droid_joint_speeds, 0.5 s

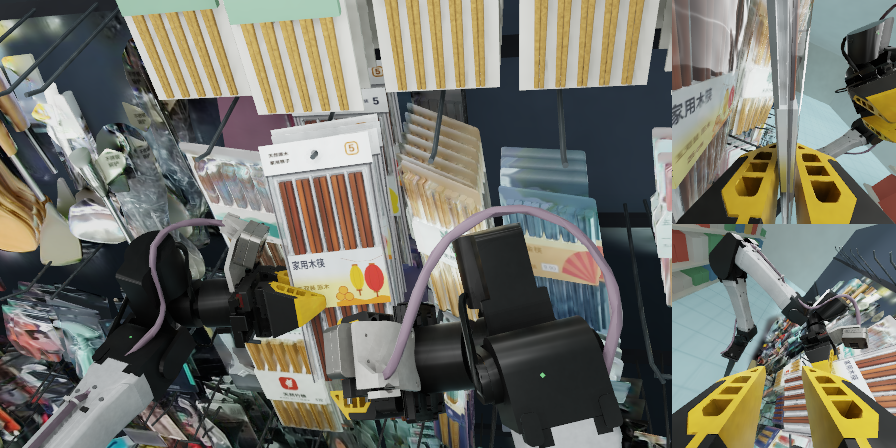R joints 20 56 94 -81 -59 -74, 89 -46 1225, 5 94 -35, 83 16 53, 35. L joints -13 58 51 10 72 -24, 216 18 1173, 9 -100 1, -92 -9 37, 9. Camera -248 -204 1743, 69 26 -67, 19 -96 -18

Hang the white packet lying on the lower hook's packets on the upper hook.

[0.00, 0.00, 0.00, 0.00, 0.00, 0.00, 0.62, 0.02, 0.10, 0.01, 0.06, 0.00, 0.09, 1.00]
